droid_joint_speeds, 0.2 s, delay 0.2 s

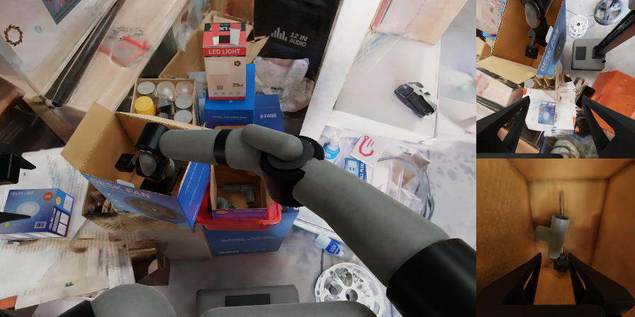R joints -67 -28 -87 -46 75 61 -5, 363 227 293, 0 16 -99, 94 -33 -5, 46. L joints -65 115 -68 -104 30 -29 -71, 273 420 522, 18 -41 -89, -98 -6 -17, 89. Camera 44 49 1023, 48 -3 -87, -5 -100 0

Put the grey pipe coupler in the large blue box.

[-0.57, 0.29, 0.38, -0.41, 0.37, 0.34, 0.04, 0.48, 0.00, 0.00, 0.00, 0.00, 0.00, 0.00, 0.00, 0.01]
